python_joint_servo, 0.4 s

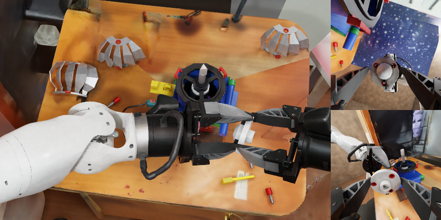R joints 2 -37 -67 -94 92 -43 28, 356 -127 186, 34 89 -31, 86 -42 -28, 68. L joints 41 -60 6 -72 -145 35 -26, 360 -113 186, 6 -99 -8, 28 -6 96, 81. Camera 95 19 924, 39 -1 -92, -2 -100 0
right.servo_j([0.030, -0.640, -1.163, -1.649, 1.607, -0.742, 0.494])
right.gripper.move(0.068)
left.servo_j([0.715, -1.039, 0.111, -1.254, -2.527, 0.603, -0.460])
left.gripper.move(0.081)

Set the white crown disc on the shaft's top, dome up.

right.gripper.move(0.027)
left.servo_j([0.719, -1.035, 0.110, -1.260, -2.526, 0.593, -0.459])
left.gripper.move(0.060)
